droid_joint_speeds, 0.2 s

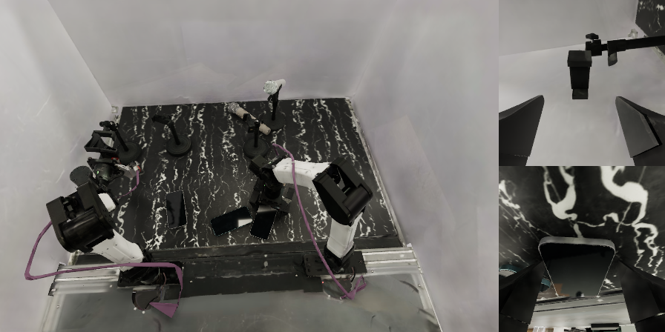R joints 39 104 61 -48 -1 62, 200 -101 13, -2 0 -100, -38 -93 1, 91. L joints 33 94 30 62 36 100, 401 477 192, 100 -6 -2, -1 16 -99, 90. Camera -173 -9 928, 53 -3 -85, -5 -100 0

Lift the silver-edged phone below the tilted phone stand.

[0.00, -0.04, 0.05, -0.07, 0.00, -0.03, 0.46, 0.00, 0.00, 0.00, 0.00, 0.00, 0.00, 0.00]
